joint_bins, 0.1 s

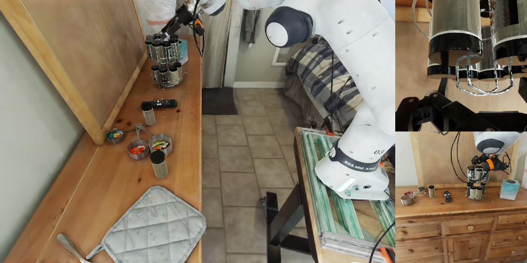R joints -19 51 -32 -59 82 118 -87, 793 -405 249, 78 28 -56, -33 94 1, 87. Camera 392 511 545, 18 -70 -69, -97 -24 -1

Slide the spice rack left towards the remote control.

128 128 128 128 128 128 128 255
